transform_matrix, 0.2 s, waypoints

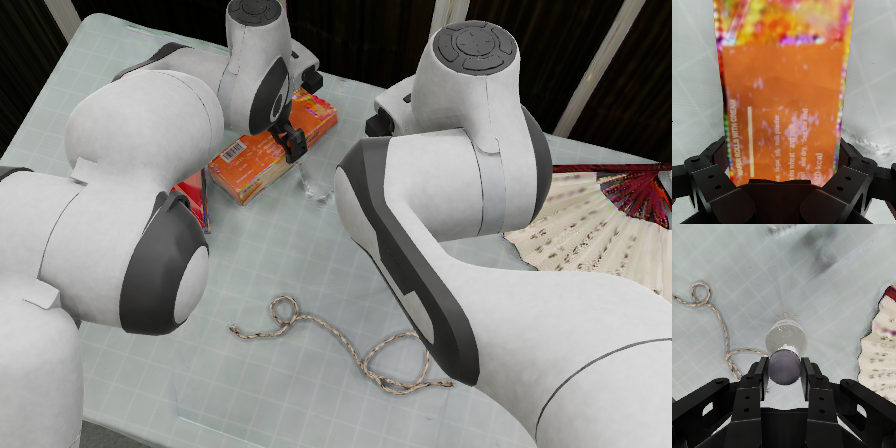R 536 -6 260, 0 0 -100, 81 -58 0, 28. L 691 282 30, -1 1 -100, -43 -90 0, 85. Camera 160 -18 1028, 38 13 -91, 33 -94 0
right matrix: 0.585 0.811 0.003 0.536 0.811 -0.585 0.004 -0.006 0.005 0.000 -1.000 0.260; gripper: 0.028
left matrix: 0.904 -0.428 -0.011 0.691 -0.428 -0.904 0.007 0.282 -0.013 -0.001 -1.000 0.030; gripper: 0.085

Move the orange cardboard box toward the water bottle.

right matrix: 0.585 0.811 0.001 0.536 0.811 -0.585 0.003 -0.006 0.003 -0.001 -1.000 0.260; gripper: 0.000
left matrix: 0.906 -0.423 0.001 0.694 -0.423 -0.906 -0.002 0.281 0.001 0.001 -1.000 0.028
